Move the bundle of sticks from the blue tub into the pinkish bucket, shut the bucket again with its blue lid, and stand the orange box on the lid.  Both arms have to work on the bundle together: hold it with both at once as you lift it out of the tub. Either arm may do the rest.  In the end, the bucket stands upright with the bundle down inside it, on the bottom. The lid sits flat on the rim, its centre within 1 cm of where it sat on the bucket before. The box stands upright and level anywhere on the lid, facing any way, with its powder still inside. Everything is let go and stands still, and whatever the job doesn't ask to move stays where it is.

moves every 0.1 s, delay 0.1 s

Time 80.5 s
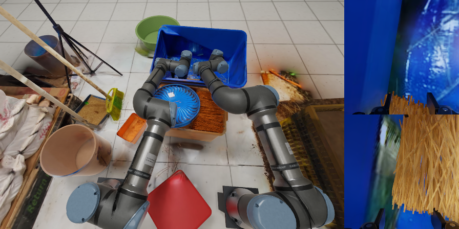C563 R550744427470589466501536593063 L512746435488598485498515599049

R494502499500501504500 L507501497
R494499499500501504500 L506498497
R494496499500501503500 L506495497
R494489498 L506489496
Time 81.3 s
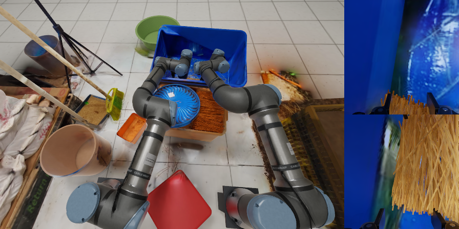C563 R550740427468588466502536593063 L512742434488598485497515599049

R494452497 L505453495
R494450496 L505451494
R494449496 L505450494
R494449495 L504449493
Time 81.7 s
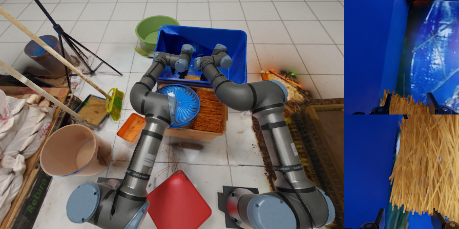C563 R550729426468588466502536593063 L512731433488598485498515599049

R493449495 L504449493
R493448495 L504449493
R493448495 L504449493
R493448495 L504449493
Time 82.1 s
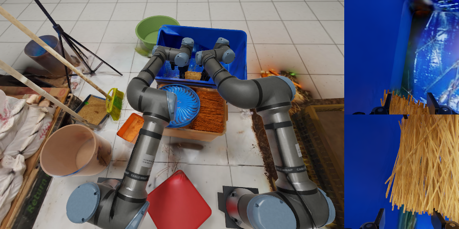C563 R550717425468588466502536593063 L512719432488598485498515599049

R493449494 L504449493
R493449494 L504449492
R493449494 L504450492
R493449493 L504449492
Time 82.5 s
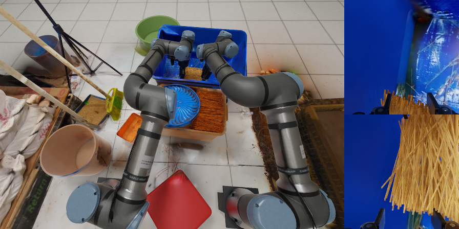C563 R550706424468588466502536593063 L511707431488598485498515599049

R494449493 L504449491
R494449493 L504449491
R494449493 L504449491
R493449493 L504449492
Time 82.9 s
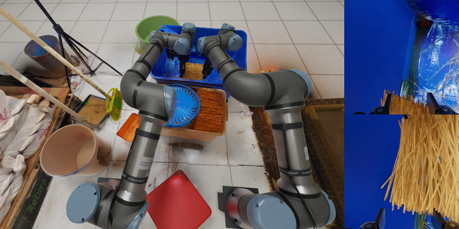C563 R549694422468588466502536593063 L511695430488598485498515599049

R493449493 L504449492
R493448494 L504449492
R493448494 L504448492
R494448494 L504448492
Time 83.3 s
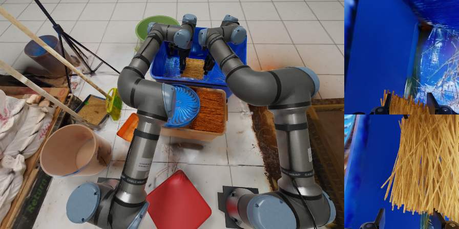C563 R549682421468588466502536593063 L511683428488598485498515599049

R494448494 L504448492
R494448494 L504448492
R494448494 L504448492
R494460495 L504460494
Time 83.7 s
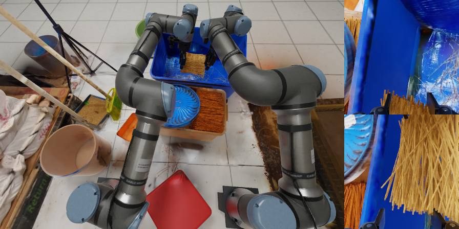C563 R549670419468588466502536593063 L511671427488598485498515599049

R494472497 L504472495
R494483498 L504483496
R494490499 L504491497
R494494499 L504495498
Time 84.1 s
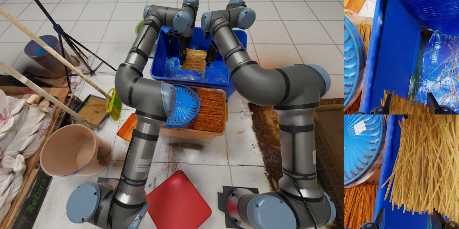C563 R549664418468588466502536593063 L511665426488598485498515599049

R494496500 L505496498
R495497500 L505497498
R495497500 L505498498
R495498500 L505499498
